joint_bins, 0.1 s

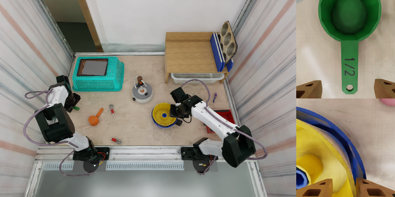R joints 32 70 47 -52 -2 36, 206 -173 89, 21 17 -96, -5 -98 -18, 20. L joints 22 89 60 -51 -10 -44, 272 443 73, 9 22 -97, 92 -40 -1, 49. Camera -168 -28 960, 48 1 -88, 0 -100 -1

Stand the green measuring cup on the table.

128 128 128 128 128 128 56 128 129 127 131 128 128 133
